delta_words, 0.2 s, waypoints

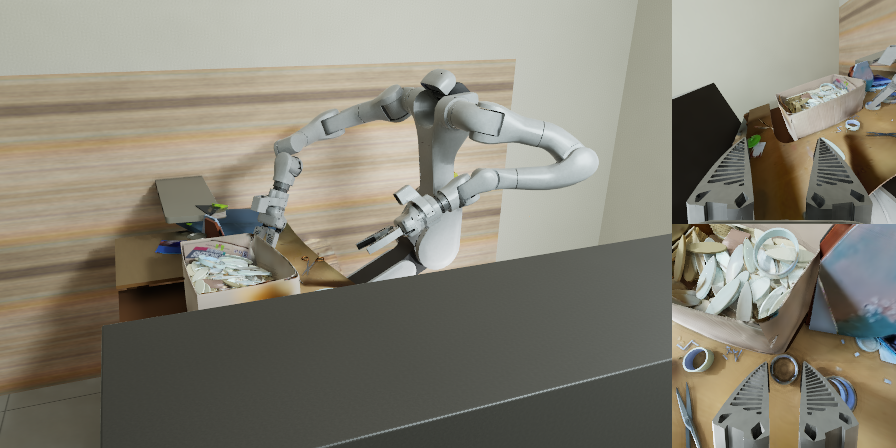R -265 803 1866, -30 89 -34, -76 -1 65, 59. L 83 636 1547, -86 42 -30, -18 29 94, 118. Camera 830, 0 34 94, 100 0 0

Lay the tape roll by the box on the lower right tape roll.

R right 1 down 2 tipaway 0 close 7
